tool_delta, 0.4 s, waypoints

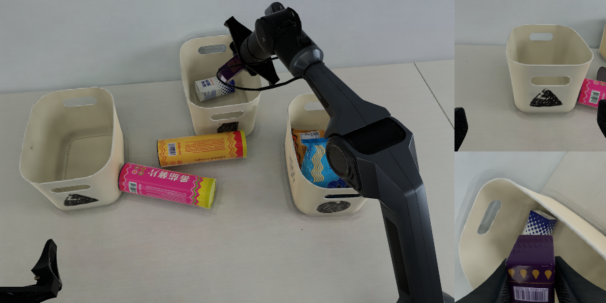R 37 540 637, -22 78 59, 61 58 -53, 34. L -333 537 178, -14 29 95, 98 -7 16, 105. Camera 728, 0 82 57, 100 0 0

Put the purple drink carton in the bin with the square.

R451479550507503484466 L500500500
